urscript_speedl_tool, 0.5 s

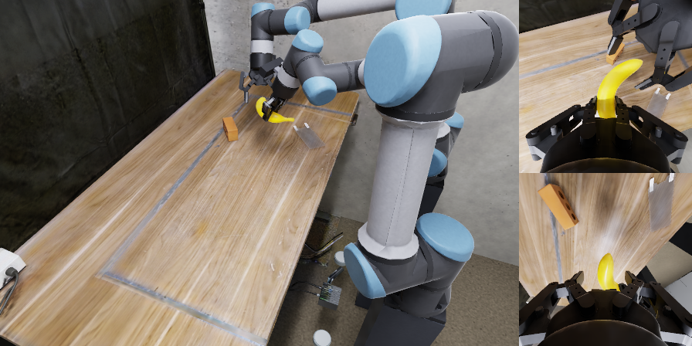R 4 583 1049, -3 91 -42, 100 -1 -7, 85. L 36 584 971, -32 91 27, 64 0 77, 32. Camera 790, 0 65 76, 100 0 0

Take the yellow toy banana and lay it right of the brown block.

speedl(in_tool([0.000, -0.001, -0.002, 0.00, 0.00, 0.00]), a=5) # right
rq_move(200) # right
speedl(in_tool([0.000, -0.001, 0.000, 0.00, 0.00, 0.00]), a=5) # left
rq_move(199) # left
